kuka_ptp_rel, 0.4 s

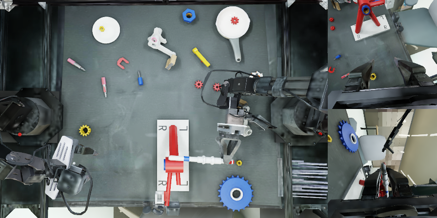R joints -19 16 45 78 96 116, -131 -176 153, -100 7 -1, -1 -1 100, 14. L joints -39 -32 47 19 42 -34, -144 213 167, -16 -55 -82, -96 28 0, 62. Camera -21 -3 832, 6 1 -100, 0 -100 -1

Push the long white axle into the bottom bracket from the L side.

R: PTP_REL {A1 0.57, A2 1.13, A3 -2.16, A4 0.61, A5 -0.07, A6 1.06}
R: GRIP(0.0)
